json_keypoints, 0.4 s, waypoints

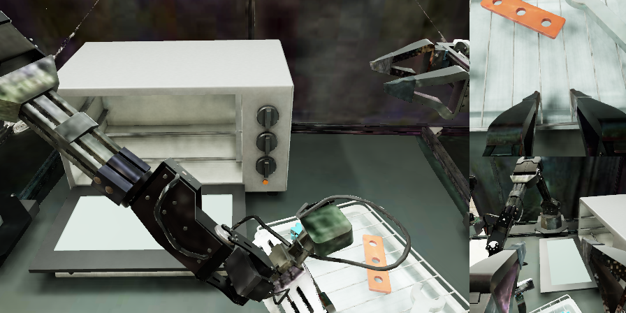R -6 -170 325, -1 100 5, 100 1 -2, 60. L -109 -116 37, 29 -64 -71, -92 -39 -2, 33. Camera -468 -20 510, 84 5 -55, 6 -100 -1
{"right": {"points": [-4.5, -289.7, 319.0, -45.6, -170.3, 325.4, 34.4, -169.4, 323.7]}, "left": {"points": [-143.4, -38.6, 122.6, -132.7, -126.0, 36.9, -84.4, -105.3, 38.0]}}

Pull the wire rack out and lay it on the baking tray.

{"right": {"points": [-4.5, -289.7, 319.2, -45.6, -170.2, 325.7, 34.4, -169.4, 323.9]}, "left": {"points": [-136.6, -37.0, 119.2, -110.8, -118.1, 34.0, -92.5, -109.9, 34.1]}}
